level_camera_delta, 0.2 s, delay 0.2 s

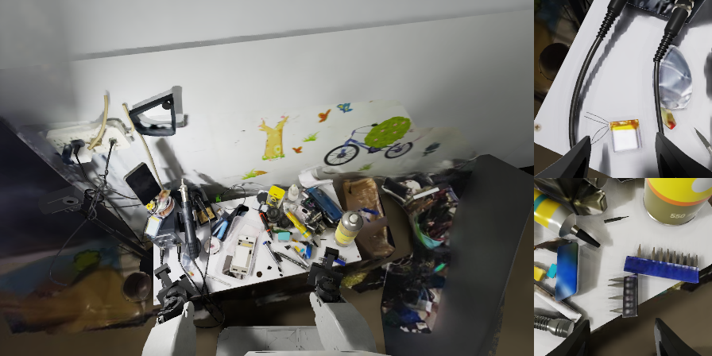R 201 973 203, 17 81 57, 96 0 -29, 49. L -312 972 148, -32 82 48, 83 0 55, 50. Base. Camera 1034, 0 86 51, 100 0 0

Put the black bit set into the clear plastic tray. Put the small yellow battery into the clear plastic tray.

R500504499500500500499 L500504499500500500499 B500500500
